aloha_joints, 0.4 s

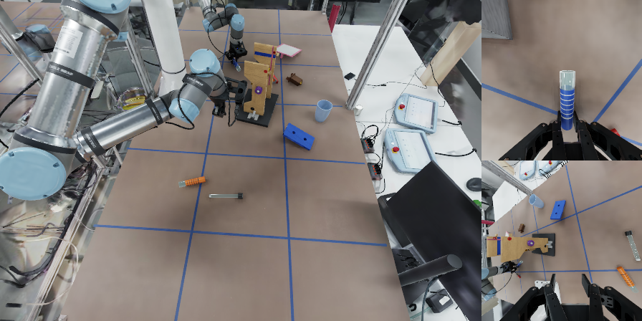R joints 62 -111 137 -57 140 72, 315 -418 343, 10 44 -89, -19 -87 -46, 58. L joints -25 -96 -112 -91 -108 -3, 284 378 20, -11 24 -97, -90 -43 0, 27. Camera 414 -1141 1008, -3 58 -82, 100 6 0
[-0.434, -1.670, -1.948, -1.584, -1.893, -0.049, 0.30, 1.078, -1.929, 2.389, -0.999, 2.446, 1.257, 0.67]

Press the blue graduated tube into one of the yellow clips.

[-0.441, -1.667, -1.975, -1.557, -1.895, -0.043, 0.00, 1.078, -1.929, 2.389, -0.999, 2.446, 1.257, 0.66]
